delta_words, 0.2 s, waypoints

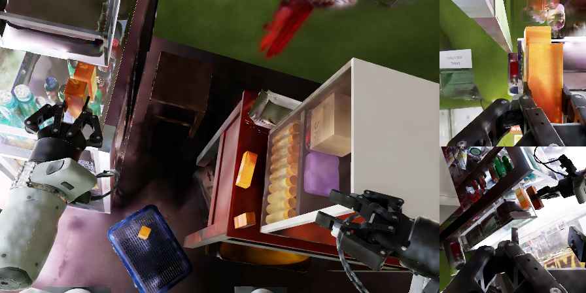R 313 487 91, -72 54 44, -67 -37 -64, 58. L -92 686 310, 14 26 96, -99 0 14, 32. Camera 1751, 26 91 32, 96 -27 0

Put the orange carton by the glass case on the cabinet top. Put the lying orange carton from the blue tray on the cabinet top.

R close 1 L left 2 down 1 away 2 tipaway 0 close 32
